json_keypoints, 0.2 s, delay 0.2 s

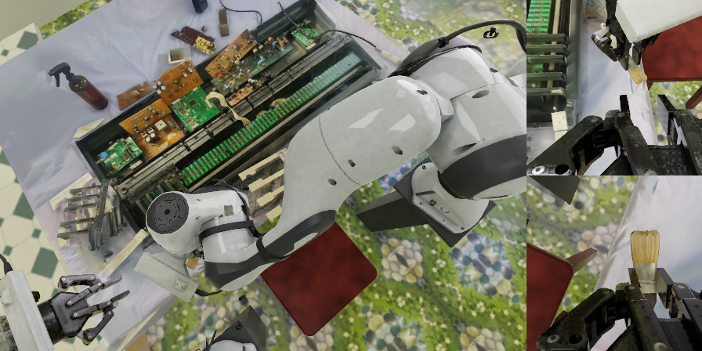R 286 278 62, -9 19 -98, 90 43 0, 23. L 308 420 211, -8 -68 -73, -100 5 6, 31. Camera 185 128 825, 20 -16 -97, -62 -78 0
{"right": {"points": [297.0, 254.7, 179.5, 266.3, 268.4, 62.3, 305.2, 286.7, 62.2]}, "left": {"points": [316.9, 501.0, 298.9, 282.0, 421.0, 212.7, 333.2, 418.6, 209.4]}}

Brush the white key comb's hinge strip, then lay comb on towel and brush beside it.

{"right": {"points": [295.7, 281.8, 153.8, 275.4, 300.4, 36.5, 293.6, 308.9, 36.5]}, "left": {"points": [312.7, 550.5, 312.5, 277.9, 469.8, 227.0, 328.3, 467.3, 223.8]}}
